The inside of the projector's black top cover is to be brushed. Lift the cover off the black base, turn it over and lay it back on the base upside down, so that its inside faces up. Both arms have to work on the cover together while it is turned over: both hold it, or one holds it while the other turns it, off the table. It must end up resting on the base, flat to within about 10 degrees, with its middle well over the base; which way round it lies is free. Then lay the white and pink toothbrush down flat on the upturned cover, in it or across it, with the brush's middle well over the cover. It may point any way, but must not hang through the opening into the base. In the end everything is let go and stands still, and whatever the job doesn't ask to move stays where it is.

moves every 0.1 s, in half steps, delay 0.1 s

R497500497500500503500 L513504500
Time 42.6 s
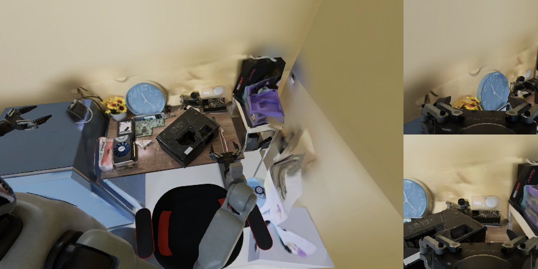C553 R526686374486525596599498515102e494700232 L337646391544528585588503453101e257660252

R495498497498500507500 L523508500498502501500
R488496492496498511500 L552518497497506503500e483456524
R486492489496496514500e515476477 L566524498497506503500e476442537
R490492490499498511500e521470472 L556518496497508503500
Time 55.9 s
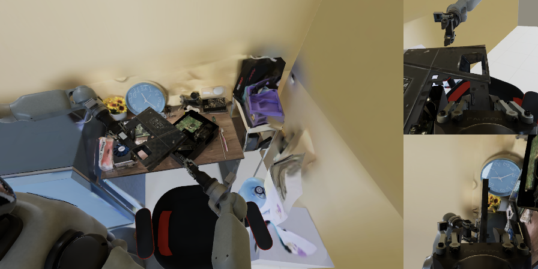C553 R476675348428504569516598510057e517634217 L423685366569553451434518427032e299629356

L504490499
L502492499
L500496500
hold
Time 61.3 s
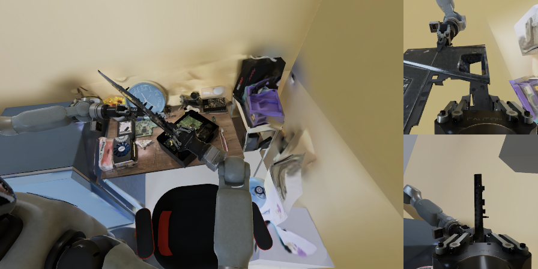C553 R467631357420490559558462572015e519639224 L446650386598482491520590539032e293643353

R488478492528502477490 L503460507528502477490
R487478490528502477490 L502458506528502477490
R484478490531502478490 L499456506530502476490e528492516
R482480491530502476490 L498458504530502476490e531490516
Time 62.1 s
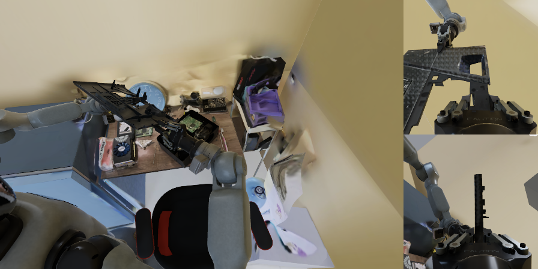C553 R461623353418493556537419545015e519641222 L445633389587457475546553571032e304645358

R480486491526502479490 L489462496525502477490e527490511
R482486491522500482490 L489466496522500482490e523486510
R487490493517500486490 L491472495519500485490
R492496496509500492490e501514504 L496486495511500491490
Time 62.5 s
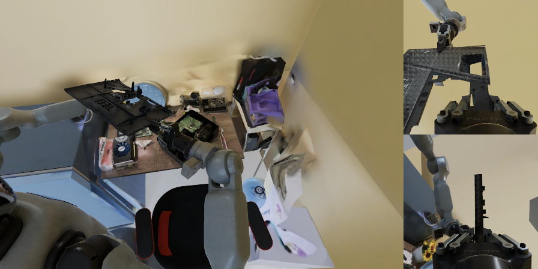C553 R457620351417495556524407529015e518642222 L443626389580449467553533578032e308644360

R495496497506500495490e501514504 L496490495508500494490
R493496498508500494490 L493488495509500492490
R492496496509500492490 L493486495511500491490
R492496496509500492490 L493488495509500492490
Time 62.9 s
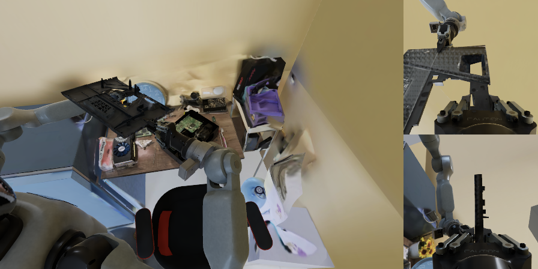C553 R455619351417497555519405523015e518644222 L441623388577447464554524580032e310644361

R494498499506500495490 L496492495506500495490
R496498498506500495490 L497492497506502495490
R496496498507500492490 L496490495507502492490
R496496498 L496494495505500493490
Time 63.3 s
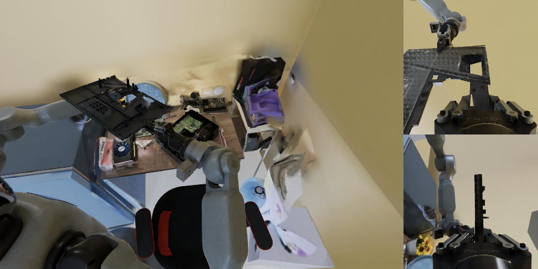C553 R454618350416498555515403518015e518644222 L440621388574446461556518581032e311645361

L499498496
hold
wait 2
L500500497500500500521
L502500499500500500521
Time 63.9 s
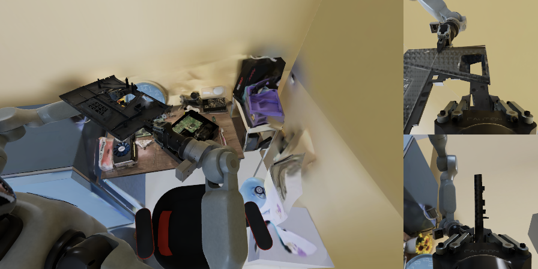C553 R453618350416498555513402517015e518644222 L440621388573445460556515582032e312645361

L500500497500500500518
L501502502501500502506
hold
hold
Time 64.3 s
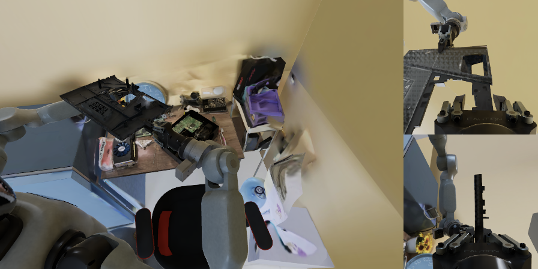C553 R453618350416498555513402517015e518644222 L440620387573445460556515581052e312645361

hold
L492506506
L485512510
L467524519
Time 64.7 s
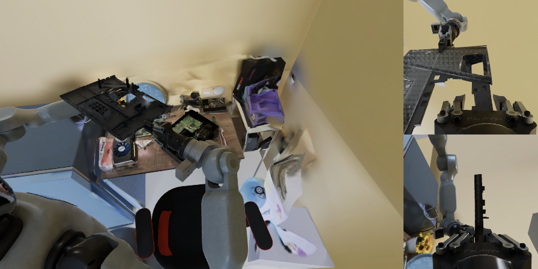C553 R453618350416498555513402517015e518644222 L439621388573445459556515581052e312645361

L455534526
R509502505500504500490 L443534528498496501500
R517504512500506500490 L438532525498494501500
R517504512 L450524517500494500500
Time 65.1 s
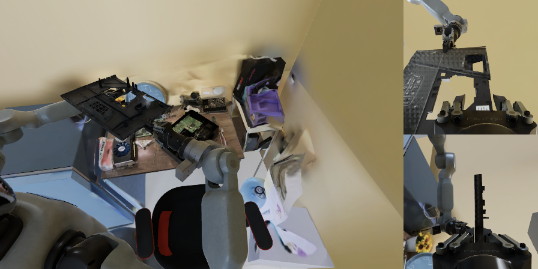C553 R454618351417498556513402517015e518644222 L430626392574445460555515582052e307647359

R533508522502510499490 L451516506500490500500
R548512531502516496490 L439510498500486500500
R550512529500516497490e497516497 L438510499500486500500
R555512533500518497490e497518497 L441506491500486500500
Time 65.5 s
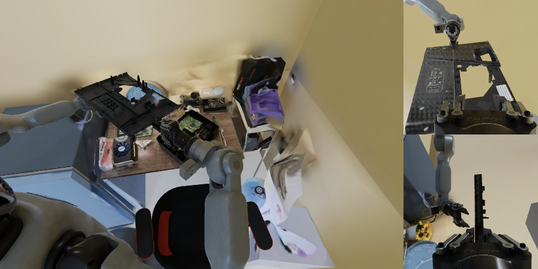C553 R461620355421499562512402515015e518644222 L418630395577445467548515587052e296648354

R561512538502522496490 L439502488500484500500
R565510540503522497490 L432502488500482500500
R540508524502512499490 L462502487500490500500e458480470
R539518523500512497490 L467500488500492500500e466478474
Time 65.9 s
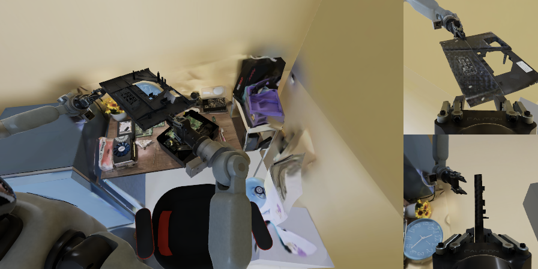C553 R471622362430500571511401512015e518646222 L405630394580445477537515592052e283646345

R551530531502518496490 L457498488500488500500
R555532533502518496490 L447500494500486500500
R546544525502514496490 L467500491500490500500
R539556523502512496490 L480500491500494500500
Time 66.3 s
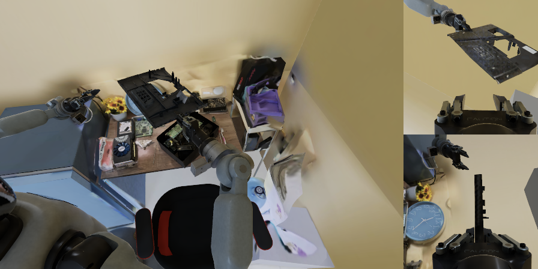C553 R480627367438501578509401508015e518647221 L397630393582445484529515594052e275643339

R536562519499510496490 L484500493500496500500
R532562518501510494490 L490500498
R528566516502508496490e497514497 L497500497
R526572513502508496490e497514497 Le501488502
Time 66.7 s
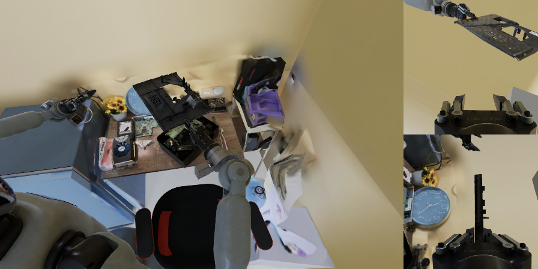C553 R487639371444502583505400506015e517647220 L394630393583445486526516595052e272643336

R519542508500506497490 Le503488503
R519542508500504497490
R524558514502506496490
R527576514499508496490
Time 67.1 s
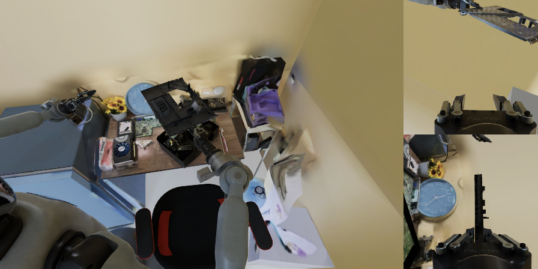C553 R490650373447502585502400504015e517648220 L394630393583445486526516595052e272641336

R518548509500506497490
R516546507500504497490
R517558512502504496490
R523578512499506496490
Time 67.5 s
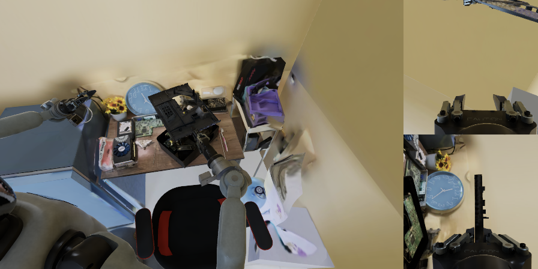C553 R494660375449502586500400503015e518646221 L394630392583446486526515595052e272641336

R516552507
R512550506499502498490
R512560508502502496490
R516582507
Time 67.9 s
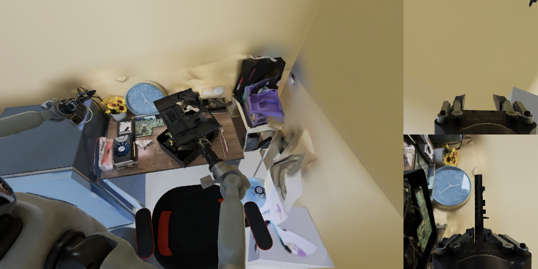C553 R496671377451502587498400502015e520643225 L394630392583446486526515595052e272641336

R514554504
R511554504499500496490
R512562506
R512582506
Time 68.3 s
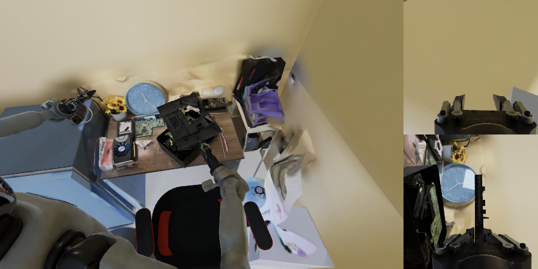C553 R498683378451502587496400500015e522637233 L394630392583445486526515595052e272641336

R513558503497502497490
R510556502
R511560504502502496490
R508568501
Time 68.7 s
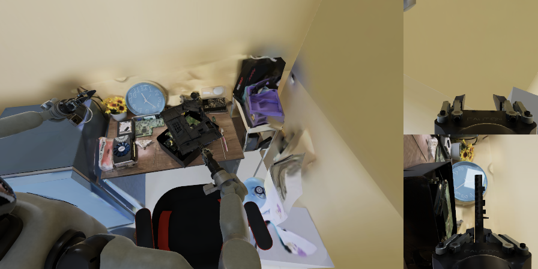C553 R499694379452502588495400500015e524632246 L394630392583445486526515595052e272641336

R508560501
R507548502
R506538501
R506528501
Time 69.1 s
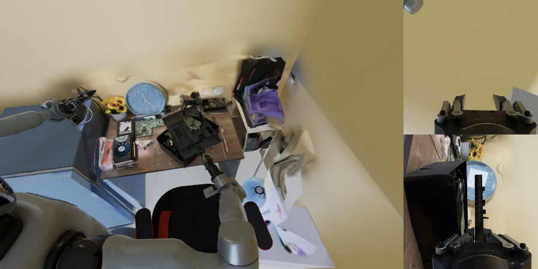C553 R500705380452503588494400501015e524631257 L394630392583445486526515595052e272641336

R504520502
R503516500
R503514500
R503514503
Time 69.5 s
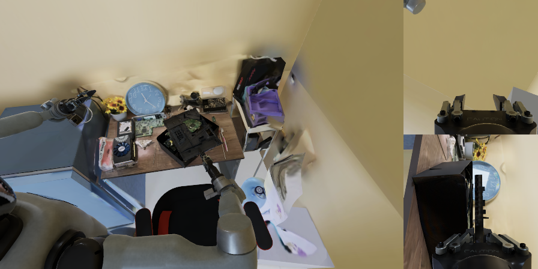C553 R500709379452504588494400501015e524632261 L394630392583445486526515595052e272641336

R503510503
R503510503
R504510502
R501506502500500497519
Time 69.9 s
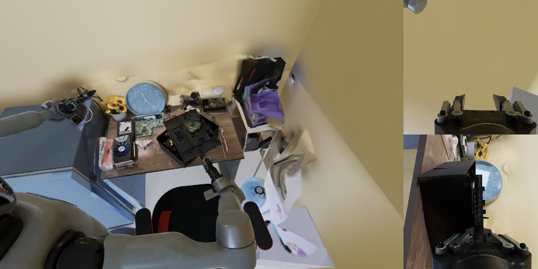C553 R500711379452504588494400501015e524633263 L394630392583445486526515595052e272641336

R503504500500500497519
R503502500499500498516
R502504499499500498505
hold
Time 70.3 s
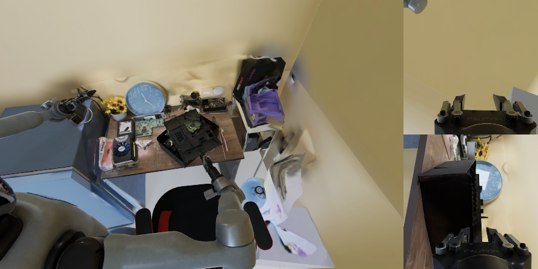C553 R500711380452503588494400501032e524633264 L394630392583445486526515595052e272641336

R502504499
R502504499
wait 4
R505500493
R509500485
R517498471
